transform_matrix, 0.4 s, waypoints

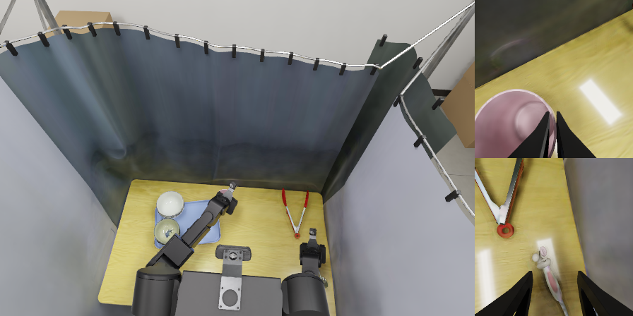R 290 -342 104, 57 -30 -76, -14 -95 28, 45. L 485 32 114, 60 -31 -74, -49 -87 -2, 7. Camera -137 -8 1357, 57 2 -82, 7 -100 2
right matrix: 0.806 -0.138 0.575 0.290 0.054 -0.951 -0.304 -0.342 0.589 0.276 -0.760 0.104; gripper: 0.045
left matrix: 0.636 -0.492 0.595 0.485 -0.378 -0.870 -0.315 0.032 0.673 -0.025 -0.739 0.114; gripper: 0.007

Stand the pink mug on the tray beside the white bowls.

right matrix: 0.805 -0.139 0.576 0.290 0.053 -0.951 -0.303 -0.341 0.590 0.275 -0.759 0.104
left matrix: 0.723 -0.021 0.691 0.457 -0.030 -1.000 0.001 0.092 0.691 -0.021 -0.723 0.136; gripper: 0.000
